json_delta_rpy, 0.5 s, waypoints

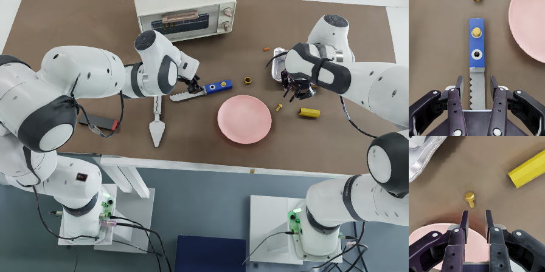R 385 -286 75, -14 13 -98, -66 -75 -1, 24. L 419 45 60, 16 -42 -89, -94 -34 -1, 43. Camera -223 -1 1111, 38 1 -92, 7 -100 2

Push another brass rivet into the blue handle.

{"right": {"position": {"x": 27.0, "y": -5.1, "z": -12.2}, "rotation": {"roll": 9.6, "pitch": 11.6, "yaw": 1.3}, "grip": 0.28}, "left": {"position": {"x": -0.3, "y": 0.5, "z": -0.4}, "rotation": {"roll": 0.3, "pitch": 0.0, "yaw": 0.3}, "grip": 0.50}}
